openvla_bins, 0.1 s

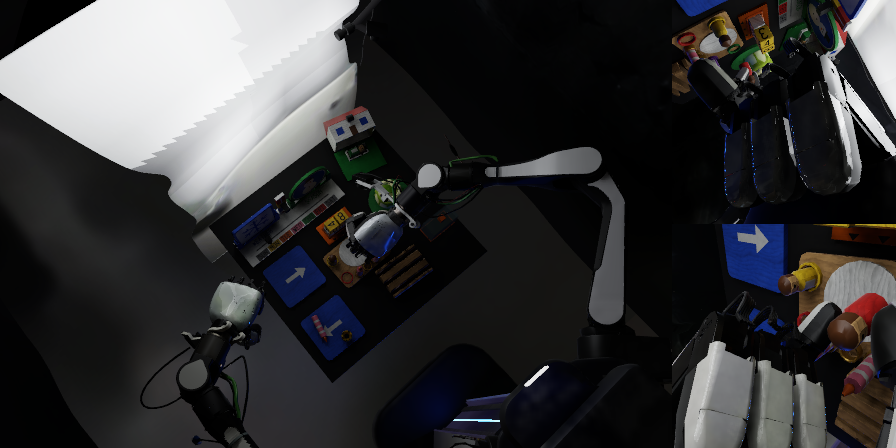R 57 15 1363, -8 27 96, 64 -72 26, 18, tips 41 93 66, 43 49 71, 23 74 5, 38 72 -9, 49 71 -26. L -166 201 1226, 62 30 73, 15 -95 27, 17, tips 34 -94 73, 35 -50 74, 17 -76 7, 31 -76 -4, 42 -79 -24. Camera 1392, 0 -28 -96

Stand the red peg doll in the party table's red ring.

125 135 126 129 124 114 0 128 128 128 128 128 128 128 128 128 128 128 128 128 128 128 128 128 128 128 128 128 58 128 128 128 128 128 128 128 128 128 128 128 128 128 128 128
